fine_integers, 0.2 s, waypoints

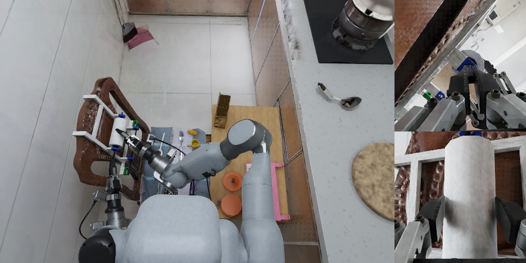R 422 304 476, 51 86 8, -1 11 -99, 52. L 299 306 477, 97 19 13, 0 -57 82, 6. Camera 28 -34 1420, 41 2 -91, 5 -100 1
42235,30369,47643,-14305,4421,-3795,5184,29936,30637,47657,14703,9751,18534,612

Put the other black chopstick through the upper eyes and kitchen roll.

42235,30379,47643,-14307,4420,-3787,1077,30321,30569,47666,14706,9742,18536,0
